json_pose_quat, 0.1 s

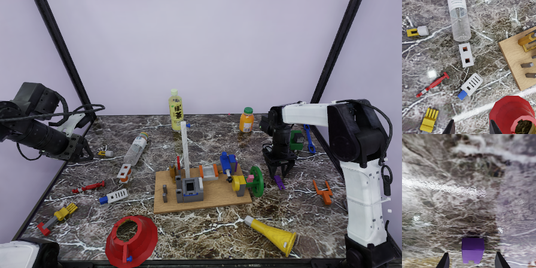R 319 -287 26, -29 -5 -96, 16 -99 0, 43. L 239 331 224, 42 -21 -88, -29 -95 9, 34. Camera -171 -6 653, 76 1 -65, 0 -100 -1
{"right": {"position": [0.319, -0.287, 0.026], "rotation": [0.014, 0.986, 0.081, -0.148], "gripper": 0.043}, "left": {"position": [0.239, 0.331, 0.224], "rotation": [0.080, 0.961, -0.132, 0.229], "gripper": 0.034}}

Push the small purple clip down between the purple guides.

{"right": {"position": [0.319, -0.287, 0.018], "rotation": [0.016, 0.987, 0.081, -0.139], "gripper": 0.044}, "left": {"rotation": [0.081, 0.961, -0.132, 0.228]}}
